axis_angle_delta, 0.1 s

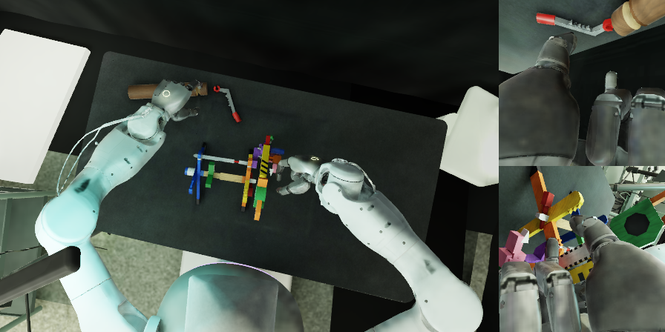R 390 -71 206, -54 44 -72, -82 -9 56, 25, tips -49 -79 198, -45 -111 198, -27 -79 96, -7 -82 91, 12 -87 82. L 608 214 109, 24 -28 -93, 97 5 24, 55, tips -57 63 197, -56 129 197, -26 78 96, -7 82 92, 11 86 82. Camera 381 10 1287, 4 1 -100, 16 -99 0

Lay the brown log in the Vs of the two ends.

right position: 0.0 0.0 0.0; rotation: 0.61 -0.78 0.14 0.1; gripper: 2.8; index: 0.0 0.0 0.0; middle: 0.0 0.0 0.0; ring: 0.0 0.0 0.0
left position: 1.5 6.1 -2.4; rotation: 0.96 -0.24 0.11 9.7; gripper: 5.7; thumb: 0.0 0.0 0.0; middle: 0.0 0.0 0.0; ring: 0.0 0.0 0.0
